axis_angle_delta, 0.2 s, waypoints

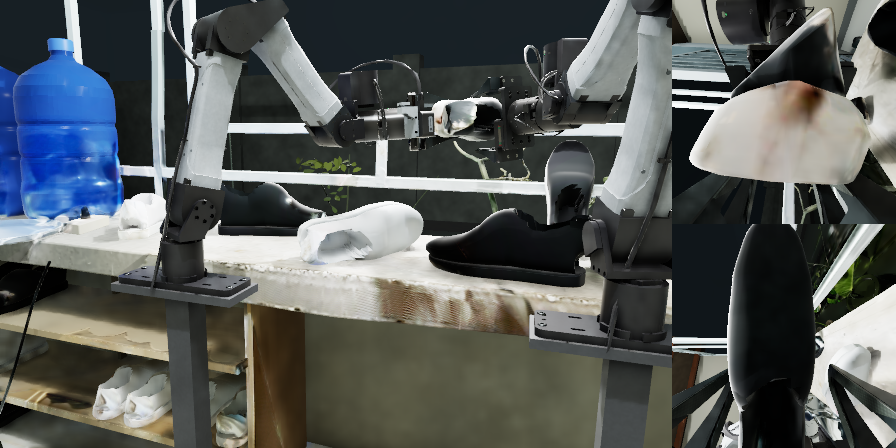R 355 -97 251, 65 75 -9, -1 -12 -99, 95. L 351 -53 258, 25 -97 7, -4 -9 -100, 53. Camera -623 -182 241, 92 35 -18, 35 -94 0

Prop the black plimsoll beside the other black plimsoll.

right position: 1.9 0.7 0.6; rotation: 0.20 -0.19 -0.96 2.8
left position: -0.1 0.1 0.0; rotation: -0.55 -0.31 0.78 0.3; gripper: 1.1
